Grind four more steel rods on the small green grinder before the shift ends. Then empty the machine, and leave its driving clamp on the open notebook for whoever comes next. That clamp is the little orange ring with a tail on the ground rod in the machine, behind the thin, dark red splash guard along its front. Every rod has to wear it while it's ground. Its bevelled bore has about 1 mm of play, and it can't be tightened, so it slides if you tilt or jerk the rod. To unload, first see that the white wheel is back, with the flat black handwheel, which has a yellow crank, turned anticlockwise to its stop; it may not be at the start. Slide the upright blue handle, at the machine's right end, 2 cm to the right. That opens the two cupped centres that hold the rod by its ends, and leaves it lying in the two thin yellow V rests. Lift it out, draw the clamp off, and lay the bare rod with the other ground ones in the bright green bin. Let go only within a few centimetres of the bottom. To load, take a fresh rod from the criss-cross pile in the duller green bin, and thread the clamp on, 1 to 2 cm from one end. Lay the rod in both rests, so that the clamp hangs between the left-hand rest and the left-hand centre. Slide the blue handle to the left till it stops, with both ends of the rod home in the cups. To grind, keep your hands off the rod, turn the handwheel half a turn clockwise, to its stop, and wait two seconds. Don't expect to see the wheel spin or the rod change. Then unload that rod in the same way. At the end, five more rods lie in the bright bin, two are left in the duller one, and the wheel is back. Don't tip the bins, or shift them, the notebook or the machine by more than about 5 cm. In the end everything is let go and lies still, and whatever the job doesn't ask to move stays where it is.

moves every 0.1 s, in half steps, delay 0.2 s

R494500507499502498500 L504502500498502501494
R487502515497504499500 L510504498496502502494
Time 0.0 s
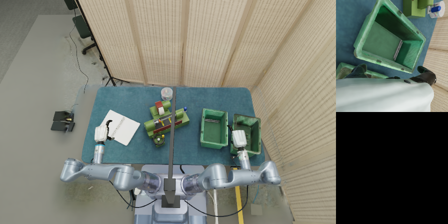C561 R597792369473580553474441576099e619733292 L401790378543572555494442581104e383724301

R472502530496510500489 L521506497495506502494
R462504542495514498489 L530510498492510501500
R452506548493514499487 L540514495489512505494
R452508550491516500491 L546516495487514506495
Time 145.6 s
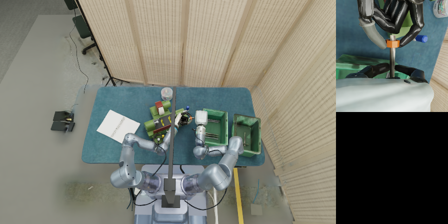C561 R547794401496594534488466593009e592755333 L536794400599500513487500599023e440759347

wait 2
L500500500500500500534
L500500500500500500534
L500500500500500500522
L500500500500500500506
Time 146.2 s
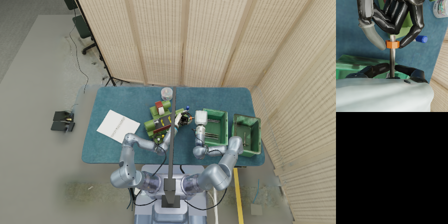C561 R547794401496594534488466593009e592755333 L536794400599500513487500599033e440759347

hold
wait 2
L490500498
L481500498
L461500496
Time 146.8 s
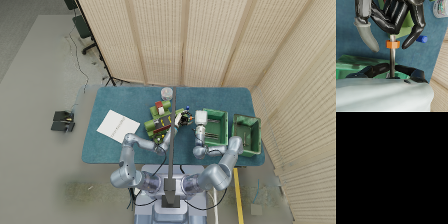C561 R547794401496594534488466593009e592755333 L536794400599499513487500599044e439759347

L447500494
R496500502 L437502496502500504500
R492502501500498500496 L436502494500502504500
R473504508498494501496 L435502492499506512500
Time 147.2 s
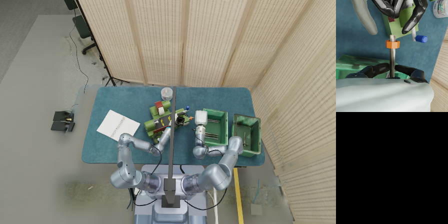C561 R547794401496594534488466593009e591755334 L527793398599500512488500599044e432757346

R454506514498492501496 L437504491499510516500
R439506517500490500496 L439506491500512520500
R436508518500488500496 L440510488502514523500
R434508519500488500496 L443514482503516527500
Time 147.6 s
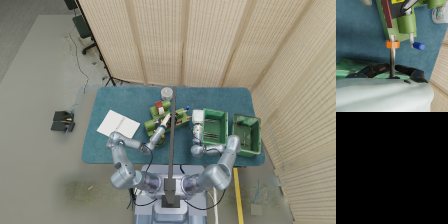C561 R542795403495594534486466593009e589755335 L516794397599506508492499600044e421751345

R434508519500490500496 L444516477507516530500
R433508517498488501496 L446518474509516529500
R433508517498488501496 L447518476510516531500
R434506519500490500496 L447518476508516532500
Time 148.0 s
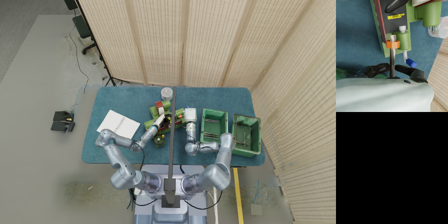C561 R528797407493594533478466591009e580757340 L503796393596528497505495600044e410737344

R432508520501488502496 L449516475509516529500
R434508519501488502496 L449518475509516529500
R436508518498488501496 L447518476509516529500
R433508517498488501496 L447518476509516529500
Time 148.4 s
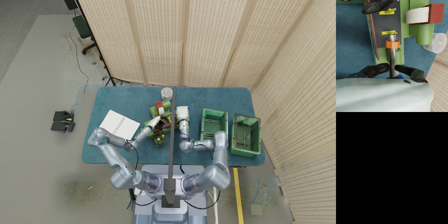C561 R516798411490594533472466590009e573757342 L493799389588546490516491598044e406728342

R433508517500490500496 L447518476508516532500
R439518510500492500496 L446518474508516532500
R444528503498492501496 L449516475509516529500
R455542494 L449516475509516529500
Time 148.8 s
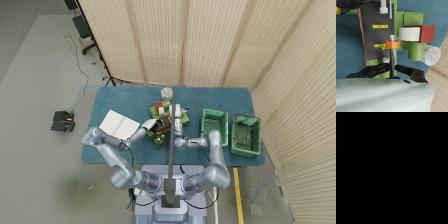C561 R502800416488594532465466587008e564758344 L481804383571568483532490594044e403719339

R464548488 L452516476508516527500
R480536489 L471510485505510515500
R489530494e478500501 L476508487504508514500
R495532498e478498501 L472508486506508517500
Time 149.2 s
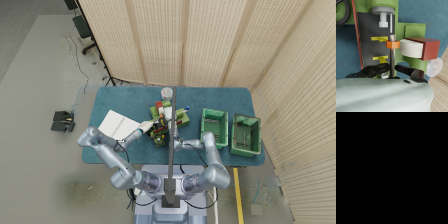C561 R494807415486594531463466587008e557761343 L472807379556581481543491590044e402713337

R494534496 L473508488505506515500
R495528498 L479506492503506512500
R497514497 L489502496501504506500
R497512497 L491502495502504504500
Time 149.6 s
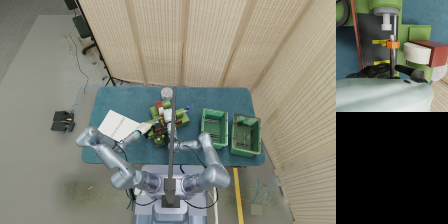C561 R492814415487594531463466587008e552762343 L466809376545587481549494587044e402710336

R499514498e486492504 L489504494502504505500
R499518498e485492505 L485504496501502508500
R501514502 L488502497501502506500
R503514501 L489502496502504505500
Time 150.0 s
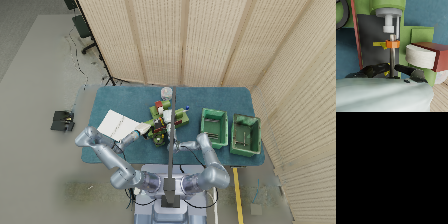C561 R492817414486594531463466586008e551763342 L464810375540589480552495585044e402709335

R498516496 L489504494503504507500
R499510498 L492502497
R500504500e493494503
Re495492504
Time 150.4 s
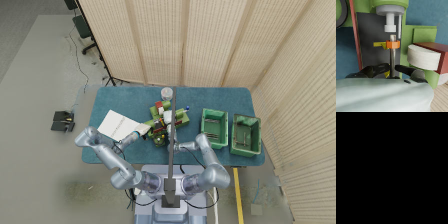C561 R492820414486594531463466586008e549763342 L462810374536591481555496584044e402709335

hold
hold
hold
R503506501
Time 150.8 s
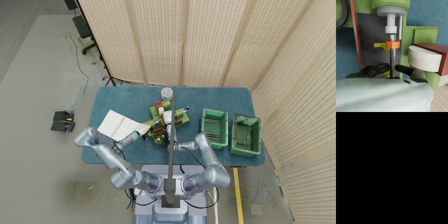C561 R492820414486594531462466586008e549762342 L462810374536591481554496584044e402708335

R503512501
R499512498
R499512498
R500514500
R499514498e486494502
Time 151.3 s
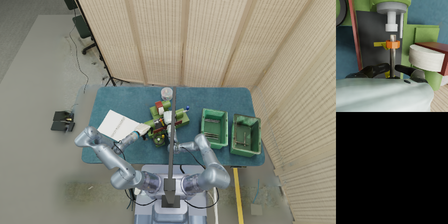C561 R492822415487594531463466586008e548763342 L462810374536591481554496584044e402708335

R498508496500498500523e488492503
R499500498502500499523
R500500500500500500512
hold
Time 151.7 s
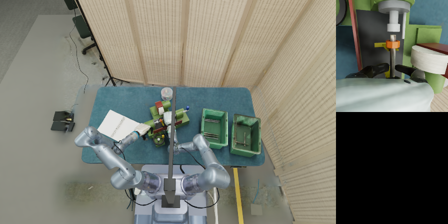C561 R492824414486594531462466586014e546763342 L462810374536591481554496584044e402708335

hold
hold
hold
hold
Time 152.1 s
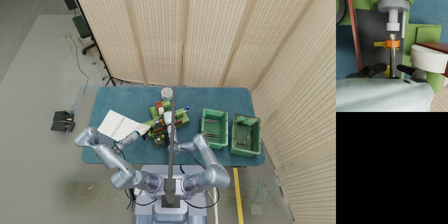C561 R492824415486594531462466586020e547762342 L462810374536591481554496584044e402708335

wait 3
R503486501
R503470501
R515448509502504499500
R520436511
R535448519501508502496 L502500499
R547468522501512502500 L503502501500502500500
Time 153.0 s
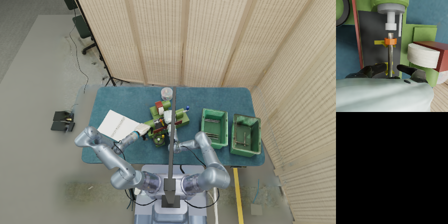C561 R493817414487594531462467586020e550758344 L462810374536591481554496584044e402708335

R555482524500514500494e518480510 L512504503506514504500
R552484523500514500495e515480509 L523506507511524510500
R554484522500514500493 L532508507512530512500
R554486522500514500494 L535510508512532512500
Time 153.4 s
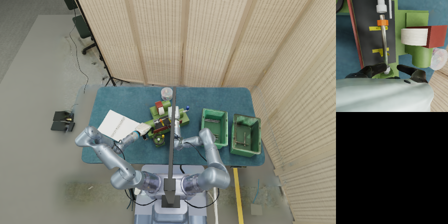C561 R502810419489594532469466589019e554753347 L463810375532593482560495580044e403709336

R557484525500514500500 L533510509515534513496
R554484522500514500500 L535510508515534513500
R555486524502512499495 L535510508515534513500
R554490522500510500495 L534510507515534513500
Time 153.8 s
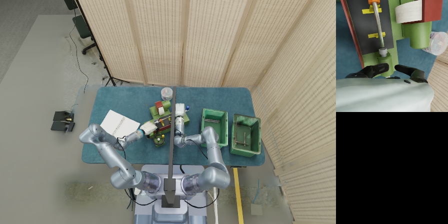C561 R513807423492594533477466591011e559750348 L470812377519597486577494563044e407710340

R555494524500506500500 L533510509514534516500
R555498524 L533510509514534516500
R556500523 L533508509515534513495
R555500524 L535510508515534513495
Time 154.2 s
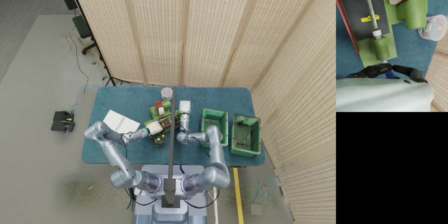C561 R523805428493594533482466592000e564748348 L477814379506600493591497542044e412710344

R554500522 L533514509515532513500
R555500524 L530516508512530512500
R535500515 L517510503507516506500
R521508508 L507522501503506503500
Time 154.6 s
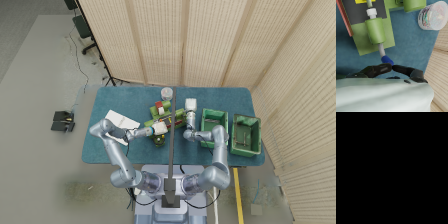C561 R534805432493594533482466592000e571746348 L484816380497600503598503520042e417712347

R514514507 L503536501501502502500
R519516507 L500536500
R511512504 L500526500500502500500
R505512502 L502520499
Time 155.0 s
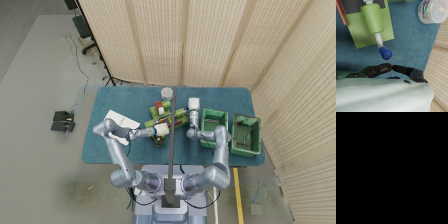C561 R539807434494594534482466592000e574746347 L485821381494600506599505514042e419715349

R503514501 L500520500
R502514499 L500518500
R502512499 L498516501
R503510501 L500516500
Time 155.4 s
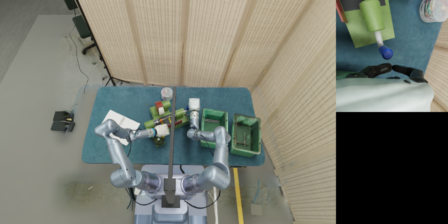C561 R539809435494594534482466592000e573748346 L486825381494600506599505513042e420719350

R503510501 L499516498
R504510500 L499514498
R502506499 L500508500500500500493
L500502500500500500493
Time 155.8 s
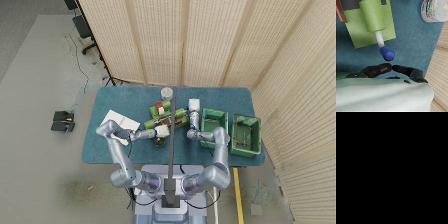C561 R539811435494594534482466592000e573749346 L486827381494600506599505513042e420722351

L500502500500500500487
L499502498500500500487
L500500500500500500487
L500500500500500500489
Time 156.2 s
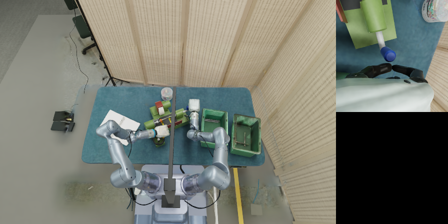C561 R539812434494594533482466592000e573750346 L486828381494600506599505513025e420723351

L500500500500500500492
L499500498500500500495
L499500498500500500495
hold
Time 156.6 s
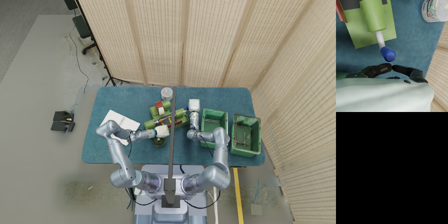C561 R540812435494594533482466592000e573750346 L486828381494600506599505513017e420723351

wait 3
R492500497
R486500493
R476500491
R474500492
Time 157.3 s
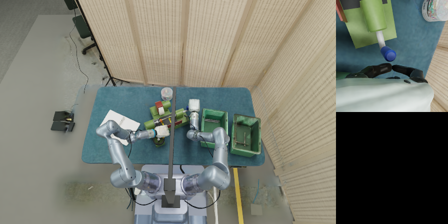C561 R539812434494594534482466592000e572750346 L486828381494600506599505513017e420723351

R477500493
R477500493
R477500493
R477500493
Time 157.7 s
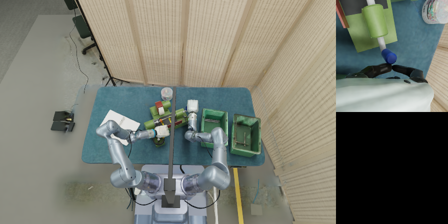C561 R537812433495594534483466592000e570751346 L486828381494600506599505513017e420723351

R477500493
R476500491
R480500494
R483500497
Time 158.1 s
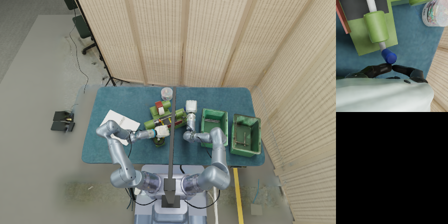C561 R534812432495594534483466592000e569751346 L486828381494600506599505513017e420723351

R483500497
R483500497
R483500497
R483500497
R483500497
R483500497
R483500497
R483500497 L503500492500500500487
R483500497 L505500482
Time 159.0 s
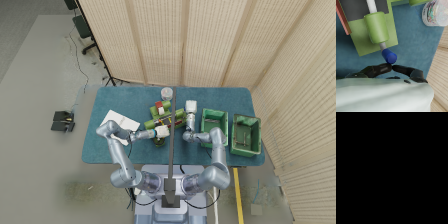C561 R534812432495594534484466593000e568751347 L486828381494600506599505513017e420723351

R483500497 L500500467
R483500497 L496500458
R483500497 L482500455
R483500497 L472502458
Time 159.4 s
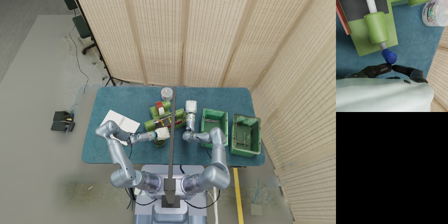C561 R534812432495594534484466593000e568751347 L486828376494600507599505512017e419723350

R483500497 L460502470
R483500497 L451500478
R483500497 L447500495
R483500497 L455500507
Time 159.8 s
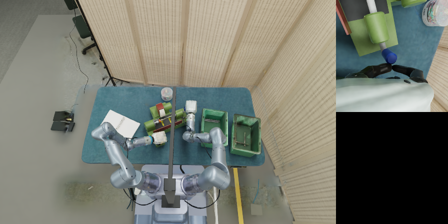C561 R534812432495594534484466593000e568751347 L481828369495600507599504513017e415723348

R483500497 L467500509
R483500497 L474500514
R483500497 L479500516
R483500497 L483500516
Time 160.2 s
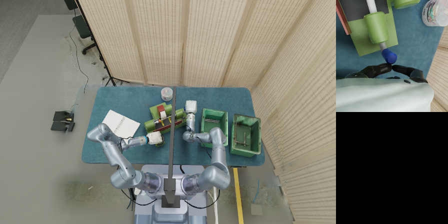C561 R534812432495594534484466593000e568751347 L472828369495600506599504513017e411721345

R483500497 L485500516
R483500497 L488500512
R483500497 L491500513
R483500497 L491500515
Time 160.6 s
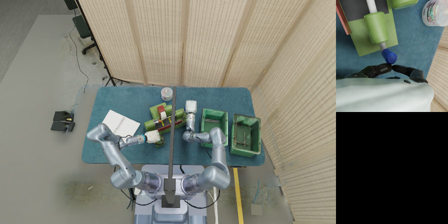C561 R534812432495594534484466593000e568751347 L470828371495600506599504513017e410721345

R483500497 L490500518
R483500497 L493500514
R483500497 L497500508
R483500497 L497500503
